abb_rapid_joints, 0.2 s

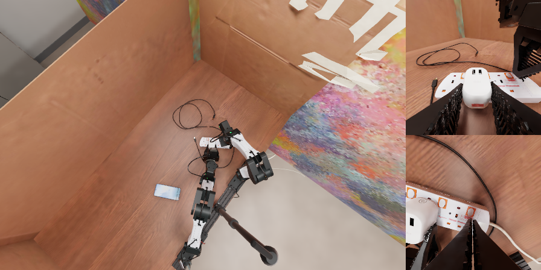R joints -25 81 42 -45 0 10, 214 -363 55, 12 -9 -99, -60 -80 0, 0. L joints -66 139 68 57 -11 -1, 264 -283 46, 55 -81 -23, -83 -56 -1, 44. Camera 137 -11 1314, 17 -23 -96, -79 -61 1
T_ROB_R: MoveAbsJ [-25.1,80.6,42.3,-45.3,0.5,10.3], vmax, fine, tool0;
T_ROB_R: g_MoveTo 0.0;
T_ROB_L: MoveAbsJ [-66.2,139.1,68.3,57.1,-10.9,-0.7], vmax, fine, tool0;
T_ROB_L: g_MoveTo 43.7;

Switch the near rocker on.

T_ROB_R: MoveAbsJ [-25.1,82.1,43.2,-44.9,0.4,10.1], vmax, fine, tool0;
T_ROB_L: MoveAbsJ [-66.2,139.2,66.7,56.2,-9.9,-0.6], vmax, fine, tool0;
T_ROB_L: g_MoveTo 25.4;
